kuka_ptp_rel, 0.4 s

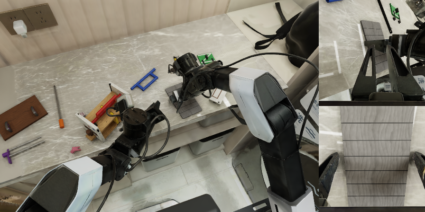R joints 15 129 -99 32 -4 7, 473 -212 15, 39 6 -92, 13 -99 -1, 98. L joints -50 129 -76 -37 12 -49, 420 -87 101, 74 -57 -35, -19 -68 71, 18. Camera 81 10 675, 49 -16 -85, -31 -95 0

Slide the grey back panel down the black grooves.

R: PTP_REL {A1 0.31, A2 0.08, A3 -0.16, A4 0.02, A5 -0.36, A6 0.54}
R: GRIP(43.6)
L: GRIP(16.8)
